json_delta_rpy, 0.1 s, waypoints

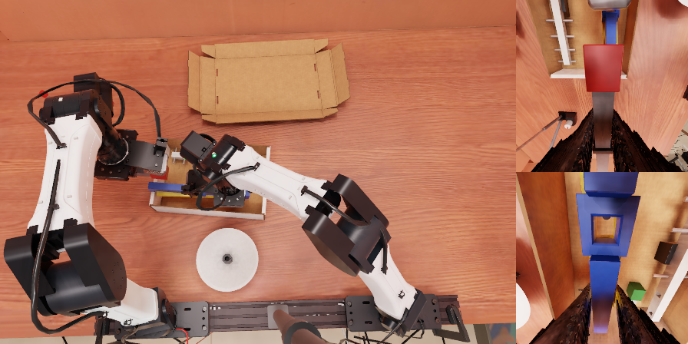R 279 97 46, 5 6 -100, 100 -4 4, 26. L 307 300 153, -2 -1 -100, -99 11 2, 20. Camera 38 30 885, 33 0 -95, -3 -100 -1

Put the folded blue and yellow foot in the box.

{"right": {"position": {"x": -7.9, "y": -16.7, "z": -31.3}, "rotation": {"roll": -3.8, "pitch": 2.1, "yaw": -0.2}, "grip": 0.00}, "left": {"position": {"x": 0.2, "y": 0.2, "z": 0.3}, "rotation": {"roll": -0.6, "pitch": -0.2, "yaw": 0.0}, "grip": 0.08}}
